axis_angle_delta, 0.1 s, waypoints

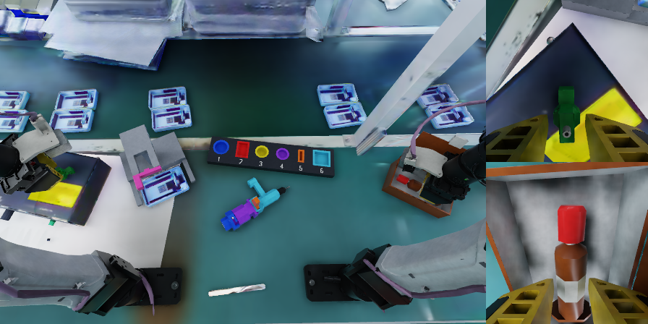R 198 -442 35, -1 -2 -100, 84 -55 0, 29. L 229 409 97, 17 -20 -96, -79 -61 -2, 31. Camera 22 2 590, 41 -1 -91, -2 -100 0

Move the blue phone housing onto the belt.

right position: -0.1 0.0 0.5; rotation: 0.65 -0.07 0.76 0.7; gripper: 2.9
left position: 0.0 -0.1 0.4; rotation: -0.16 0.61 0.78 0.3; gripper: 3.2
